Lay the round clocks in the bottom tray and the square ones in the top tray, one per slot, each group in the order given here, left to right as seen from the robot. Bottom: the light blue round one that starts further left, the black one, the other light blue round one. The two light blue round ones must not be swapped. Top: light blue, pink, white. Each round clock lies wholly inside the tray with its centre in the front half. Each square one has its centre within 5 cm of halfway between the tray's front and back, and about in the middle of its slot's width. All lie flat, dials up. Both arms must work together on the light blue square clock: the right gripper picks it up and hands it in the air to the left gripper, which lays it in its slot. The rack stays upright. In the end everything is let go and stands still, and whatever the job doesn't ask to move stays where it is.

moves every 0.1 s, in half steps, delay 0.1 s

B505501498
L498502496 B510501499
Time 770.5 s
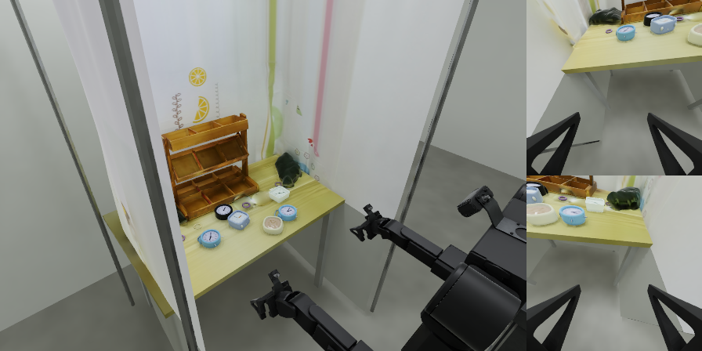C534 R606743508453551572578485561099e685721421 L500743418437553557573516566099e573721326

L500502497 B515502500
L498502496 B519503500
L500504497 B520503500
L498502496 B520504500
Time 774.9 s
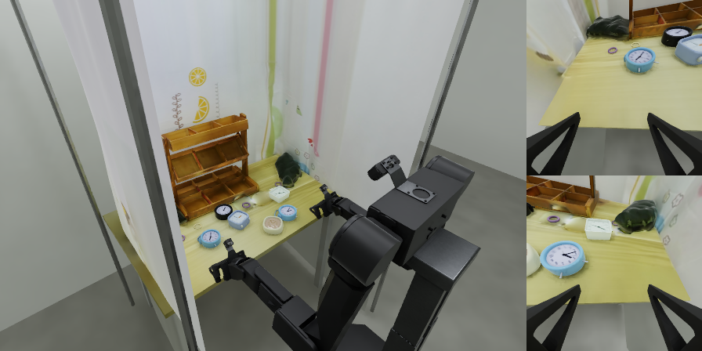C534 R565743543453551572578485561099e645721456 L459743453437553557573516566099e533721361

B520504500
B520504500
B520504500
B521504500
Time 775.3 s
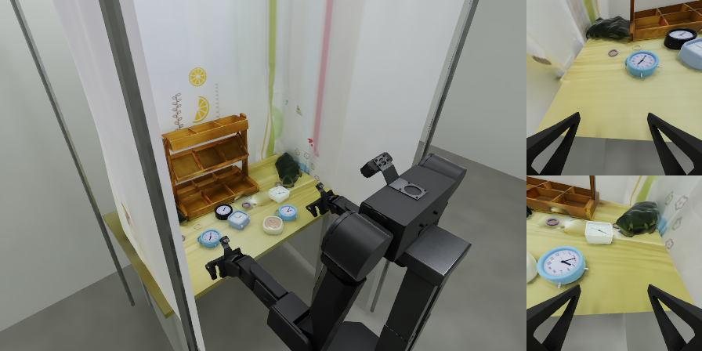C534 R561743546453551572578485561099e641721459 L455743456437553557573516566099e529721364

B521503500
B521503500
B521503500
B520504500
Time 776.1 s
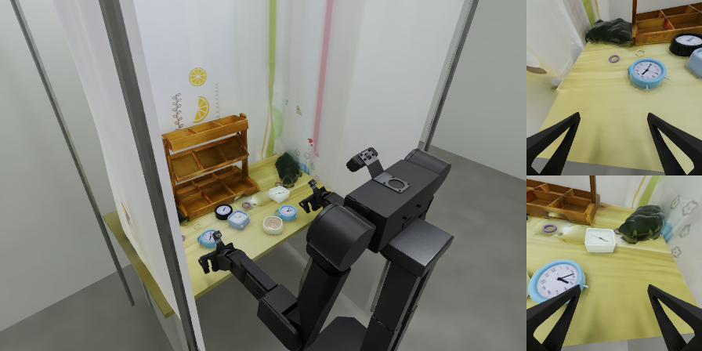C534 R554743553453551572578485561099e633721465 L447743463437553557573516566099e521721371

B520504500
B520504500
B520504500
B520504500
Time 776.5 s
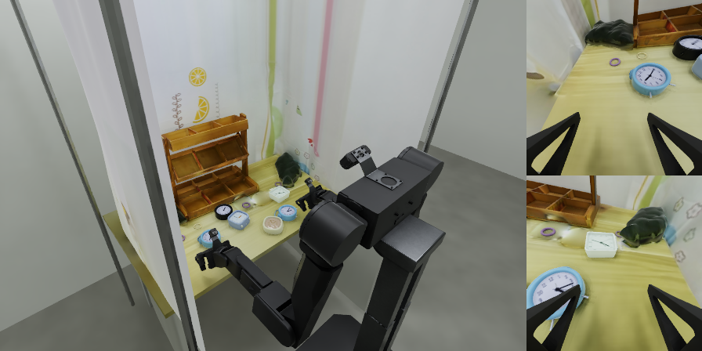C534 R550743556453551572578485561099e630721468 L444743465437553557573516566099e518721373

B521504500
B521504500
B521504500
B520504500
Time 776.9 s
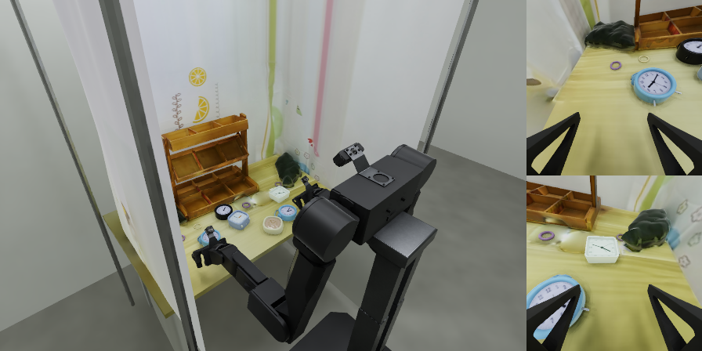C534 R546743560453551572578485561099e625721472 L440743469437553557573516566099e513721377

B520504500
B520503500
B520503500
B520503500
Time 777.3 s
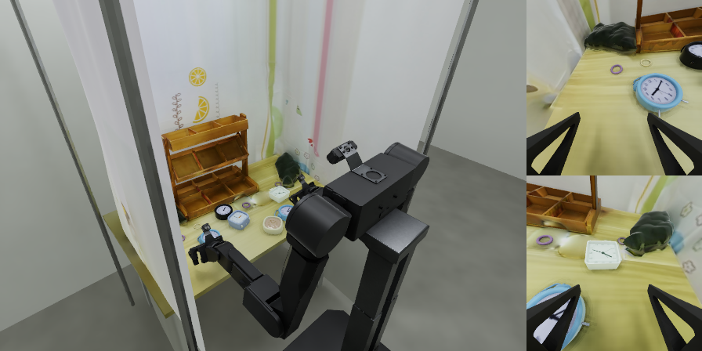C534 R542743563453551572578485561099e622721475 L436743472437553557573516566099e509721380

B520504500
B520504500
B520504500
B521504500
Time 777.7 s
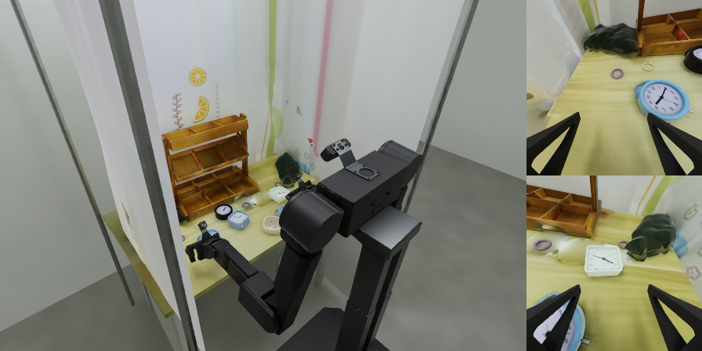C534 R538743566453551572578485561099e618721479 L432743476437553557573516566099e506721384

B521504500
B521504500
B521504499
B520504500
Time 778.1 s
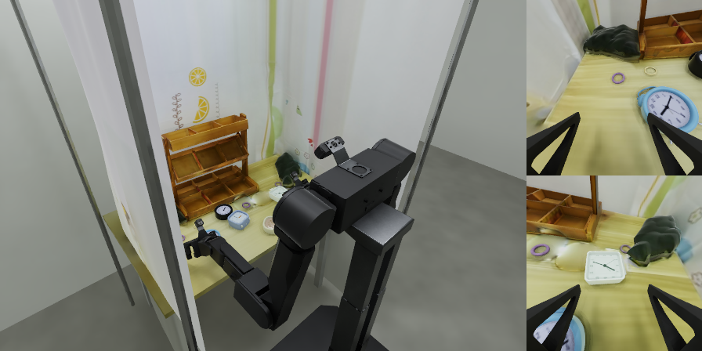C534 R534743569453551572578485561099e614721482 L428743479437553557573516566099e502721387

B520504500
B520504500
B520504500
B520504500
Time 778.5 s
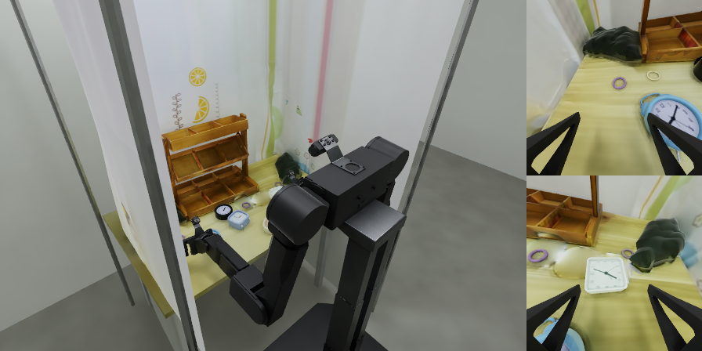C534 R530743573453551572578485561099e610721485 L424743482437553557573516566099e498721390

B520504500
B520504500
B520503500
B521503500
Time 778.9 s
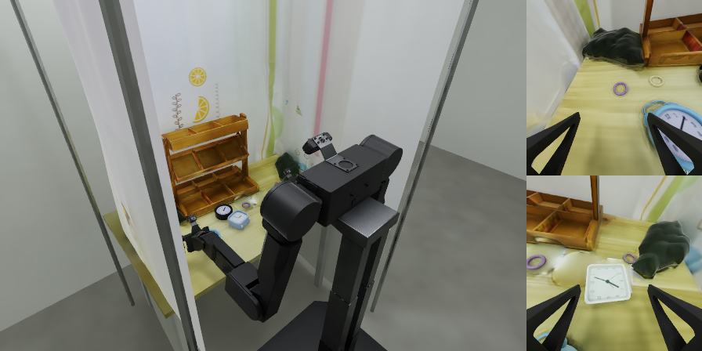C534 R527743576453551572578485561099e606721488 L420743486437553557573516566099e494721394

B521503500
B521504500
B520504500
B520504500
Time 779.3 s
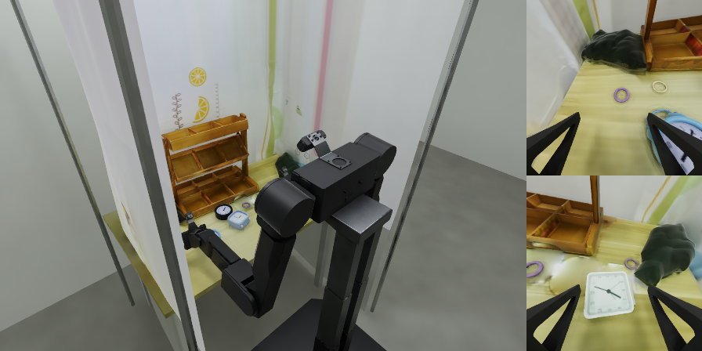C534 R523743579453551572578485561099e602721492 L416743489437553557573516566099e490721397

B520504500
B515503500
B511502500
B506502500
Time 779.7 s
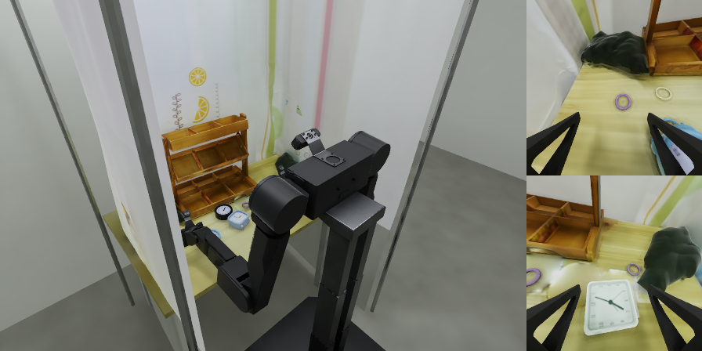C534 R519743582453551572578485561099e599721495 L413743492437553557573516566099e487721400

hold
hold
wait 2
Le475492486
Le450482472
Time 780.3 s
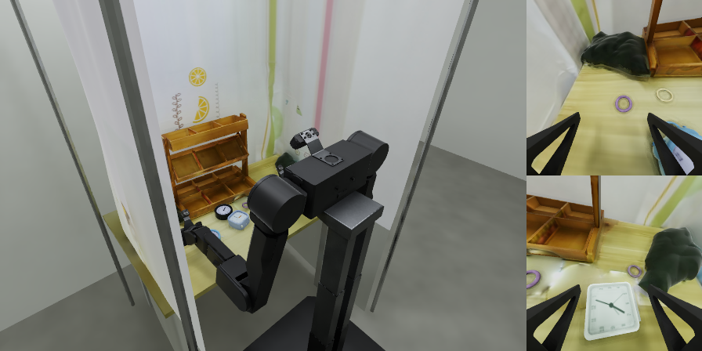C534 R518743583453551572578485561099e598721495 L412743492437553557573515567099e485720400

L500502500497504503500e432472465
L499500502497504503500e433470471
L502498507497504503500e433468479
L499492510499504504500e430464487
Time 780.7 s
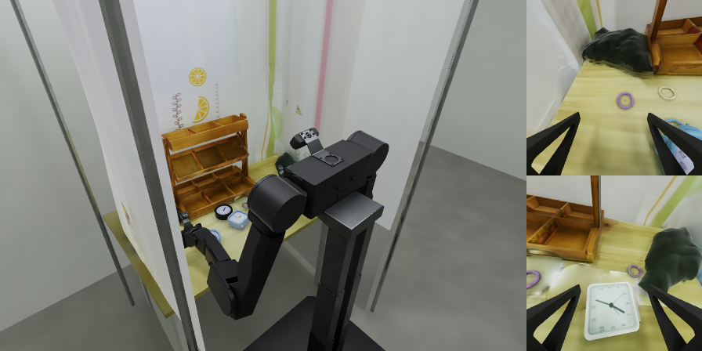C534 R518743583453551572578485561099e598721495 L412745491437554556572515568099e476716394

L499492510499506504500e440468490
L499492507497504503500
L499494507
L501494508
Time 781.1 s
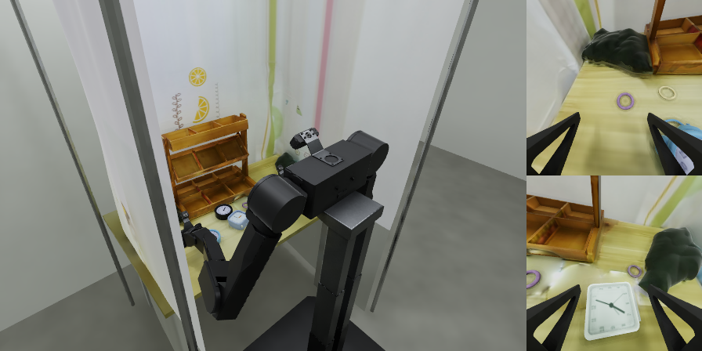C534 R518743583453551572578485561099e598721495 L412744491437554556573516567099e466711392

L498494509
L499494507
L499494507
L501496508
L499494507
L499494507
L499494507
L501496508
L499494507
L498496506
L499498504
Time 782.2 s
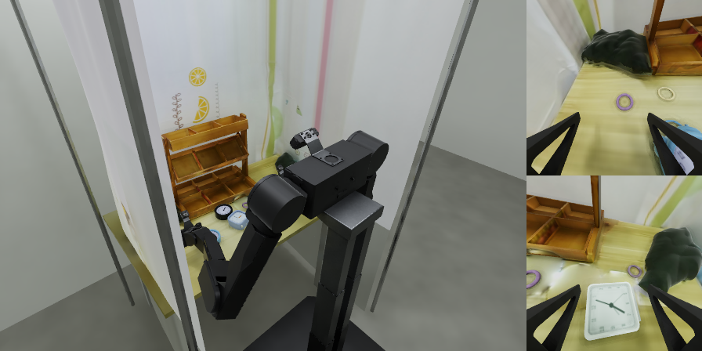C534 R518743583453551572578485561099e598721495 L412744492437554556573516567099e465711392

L499498504
L499498504
L499498504
L499498504
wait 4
L518500500500496497500
L537498500500492494500
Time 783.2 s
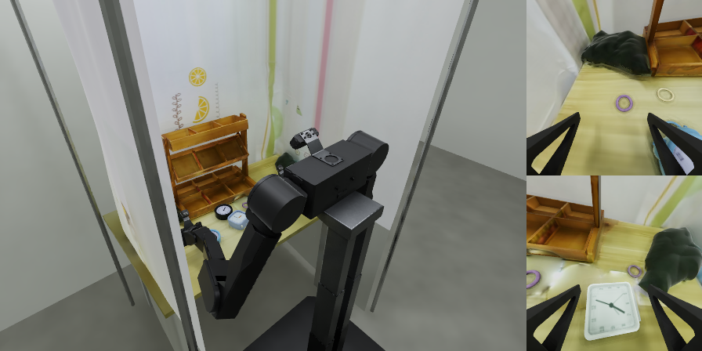C534 R518743583453551572578485561099e598721495 L412743492437553557573516566099e465711392

L573494508502486489500
L603500507502482483500
L623506508503480479500
L621502507504478480500
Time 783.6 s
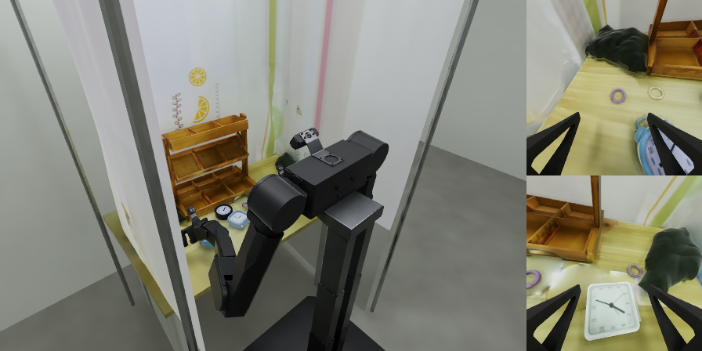C534 R518743583453551572578485561099e598721495 L420741492433557548565514575099e471715396

L617498509506478478500
L617500506504478480500
L602502501504480483500
L592508503503484481500
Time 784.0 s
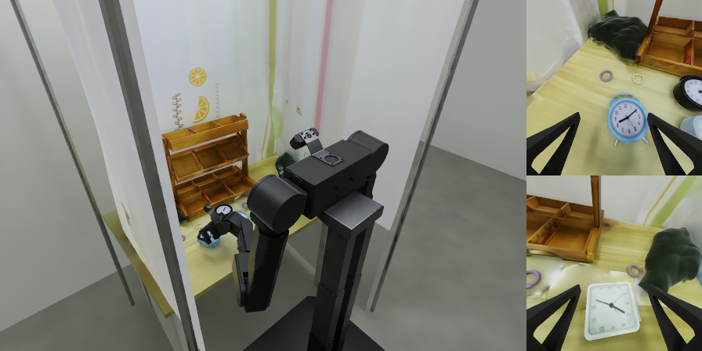C534 R518743583453551572578485561099e598721495 L442739493432564535549505587099e487721405

L550520504501490487500
L519534509502494491500
L493544502497496495500
L484554500494498495500
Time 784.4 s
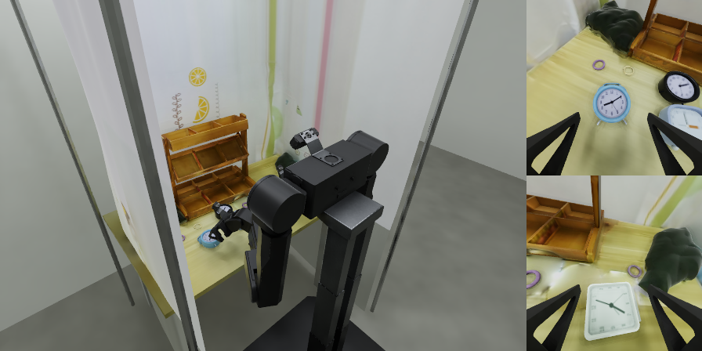C534 R518743583453551572578485561099e598721495 L450739496433566534544498590099e495723409

L483534498
L487518494
L494510495
L495510493
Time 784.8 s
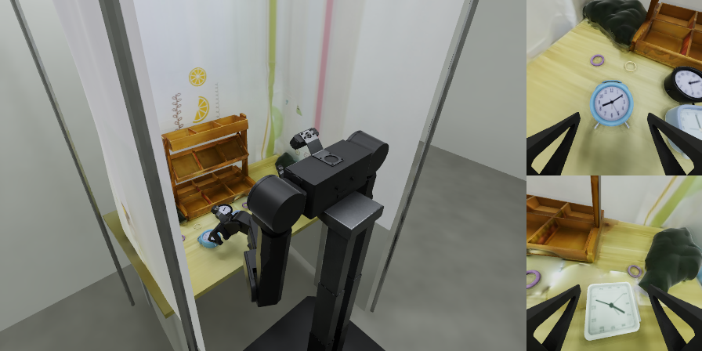C534 R518743583453551572578485561099e598721495 L449744496435568533544499590099e495723410

L495510493
L495510493
L495510493
L495510493
L497510495
L500508497
L501504498
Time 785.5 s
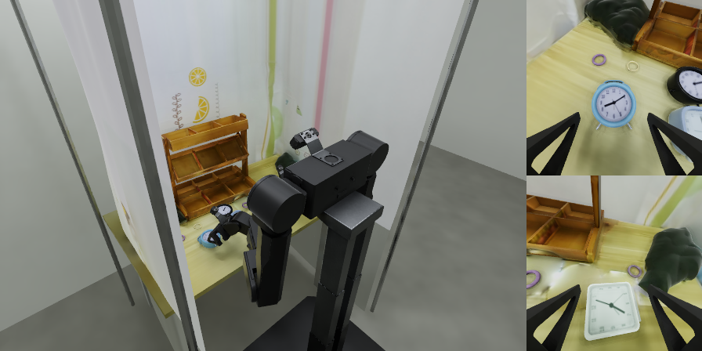C534 R518743583453551572578485561099e598721495 L448745496434569532543500590099e495723410

L501504498
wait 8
L495512503
L489520506
L481524507497498500500
L477522512
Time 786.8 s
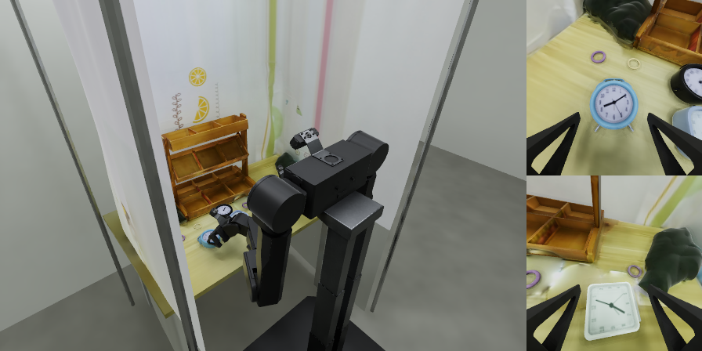C534 R518743583453551572578485561099e598721495 L447748496435569531543500590099e495723410

L475520513
L477522512
L478522510
L478520510
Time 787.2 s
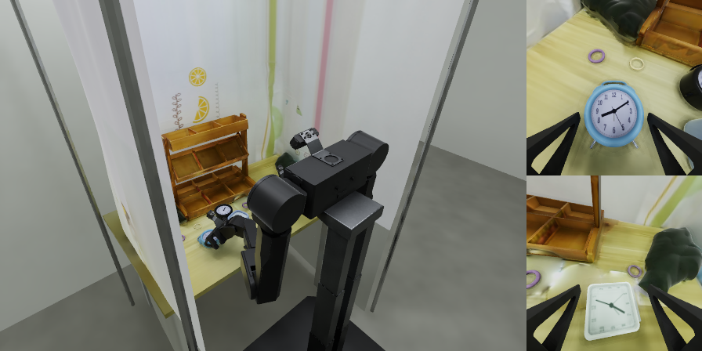C534 R518743583453551572578485561099e598721495 L444753498435569531543500590099e493723412

L485510508e482496508
L492502503e483498504
L493494505502502504471
L496494505502502504471
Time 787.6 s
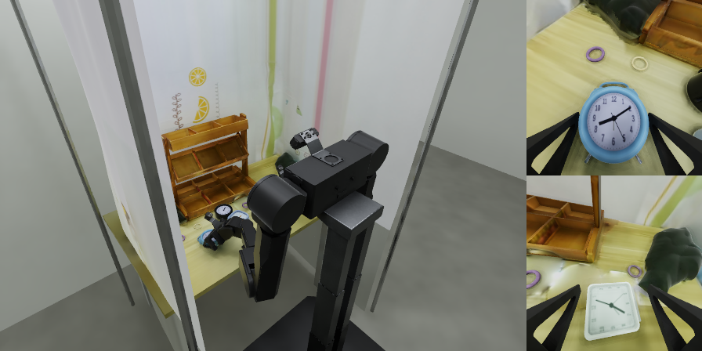C534 R518743583453551572578485561099e598721495 L442756499435570530542499591093e492723414

L496496502497502503483
L496496502497502503483
L496496502499502504483
L496496502
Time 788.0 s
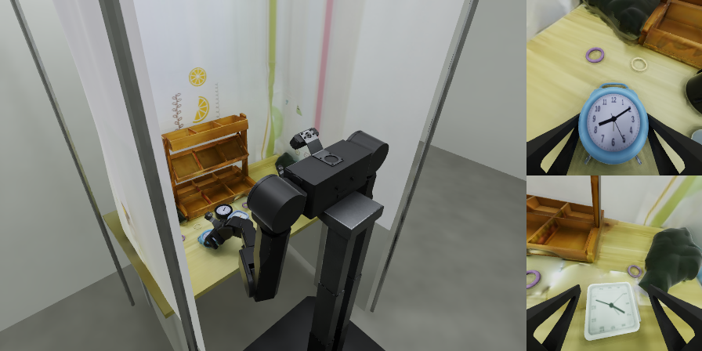C534 R518743583453551572578485561099e598721495 L442756499435570531542499591087e492723414

L497496500
L497496500
L499496502
L499474502
L497452500
L494418510505504504490
L486386519506506508490
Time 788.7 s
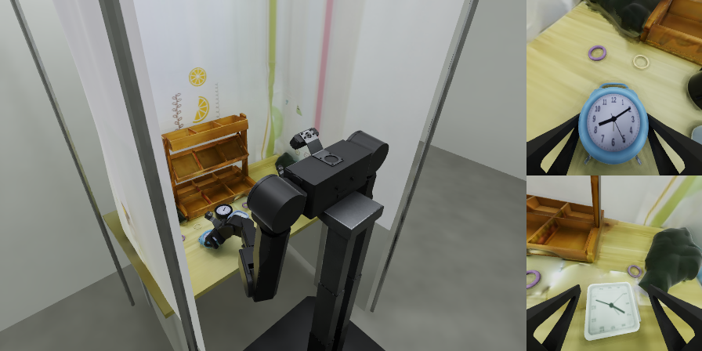C534 R518743583453551572578485561099e598721495 L443754497437572527541502591087e490722414

L473392559514518515490
L464416588517528520490
L460452595511532518490
L458474601510534516490
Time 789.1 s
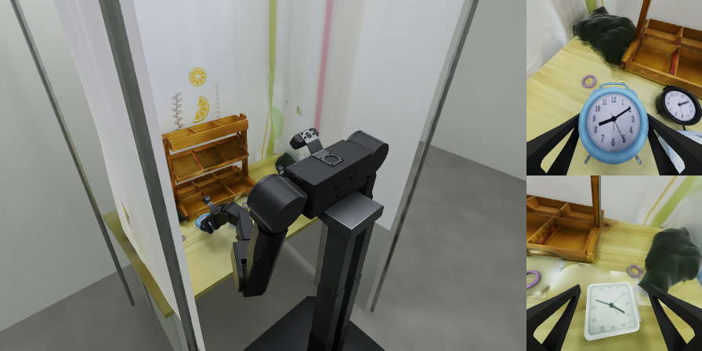C534 R518743583453551572578485561099e598721495 L438738509437565541553498585087e482720418

L451484596507532519490
L453488594508532518490
L451490593507530517490
L447492592505530515490
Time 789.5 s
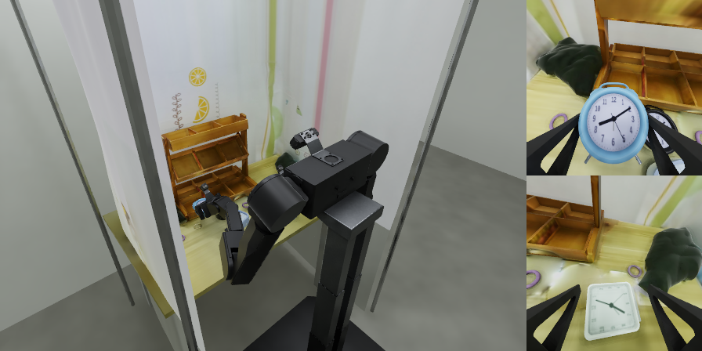C534 R518743583453551572578485561099e598721495 L431734530443554562572497569087e473714426

L445500588502522510490
L440510578499512507490
L447524568494506500490
L459532562490502496490
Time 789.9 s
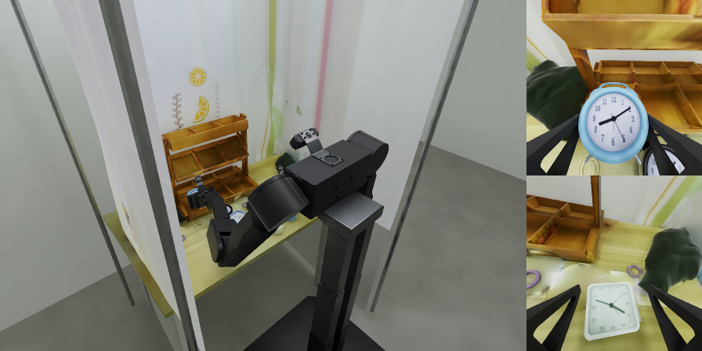C534 R518743583453551572578485561099e598721495 L422733545449549571581499558087e464707436

L470534540487500494490
L478536523485500493490
L486522507491500498490
L493508502
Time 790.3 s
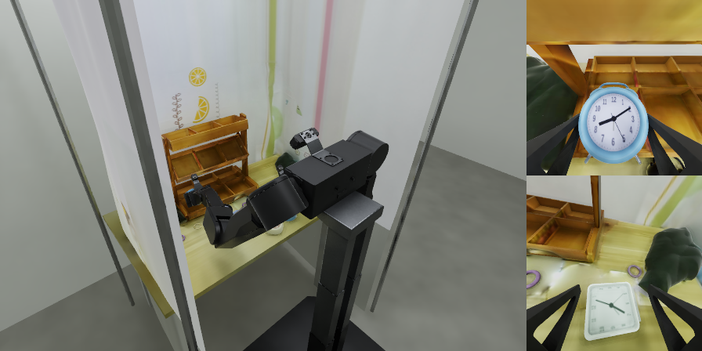C534 R518743583453551572578485561099e598721495 L417741554453557568582500557087e461699449

L497494503
L498490506
L498490506
L498490506
L499490507
L498490506
L498490506
L498490506
L498490506
L498490506
L499490504
